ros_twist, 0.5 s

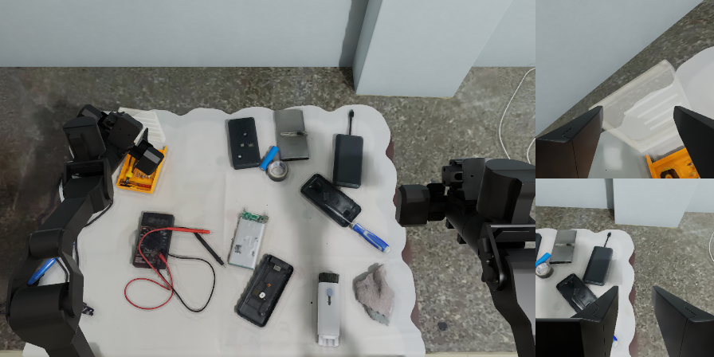R 349 -278 296, 77 0 -64, 2 -100 2, 27. L 581 311 134, 90 -16 -41, -37 -78 -51, 56. Camera 44 8 924, 45 0 -89, 0 -100 0

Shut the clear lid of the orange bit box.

right_twist: {linear: {x: 0.000, y: 0.000, z: 0.000}, angular: {x: 0.00, y: 0.00, z: 0.00}}
right_gripper: {position: 0.027}
left_twist: {linear: {x: 0.022, y: -0.006, z: 0.018}, angular: {x: 0.49, y: 0.39, z: -0.26}}
left_gripper: {position: 0.056}
